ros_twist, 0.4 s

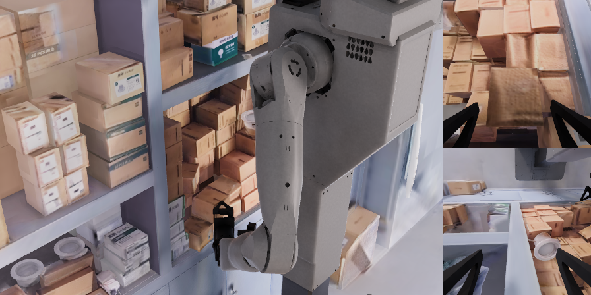R 238 -273 501, 0 4 -100, 3 100 4, 90. L 275 115 112, 72 -70 -1, 0 1 -100, 89. Camera -806 1328 1284, 58 -65 -49, -75 -67 0

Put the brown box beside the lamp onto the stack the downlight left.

right_twist: {linear: {x: 0.000, y: 0.000, z: 0.000}, angular: {x: 0.00, y: 0.00, z: 0.00}}
right_gripper: {position: 0.089}
left_twist: {linear: {x: 0.046, y: -0.068, z: -0.002}, angular: {x: 0.01, y: 0.00, z: -0.05}}
left_gripper: {position: 0.090}
